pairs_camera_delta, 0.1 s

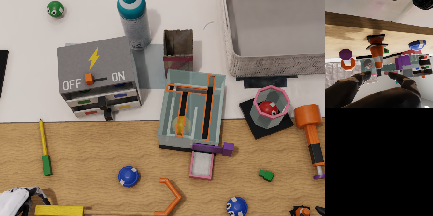R 287 203 771, -38 -54 75, -91 35 -21, 29, tips -17 94 167, -16 146 178, -33 104 137, -39 104 115, -53 104 115. L -239 213 826, 86 22 47, 4 -92 38, 19, tips 42 110 147, 41 158 145, 50 117 107, 63 116 91, 86 113 82. Camera 876, -6 -38 -92

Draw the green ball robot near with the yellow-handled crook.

R: position x=+0 y=+0 z=+0 grip=+7 thumb thumb_x=+0 thumb_y=+0 thumb_z=+0 index index_x=+0 index_y=+0 index_z=+0 | L: position x=-9 y=-17 z=-8 rotation rx=+2.4 ry=+0.8 rz=-2.9 grip=-19
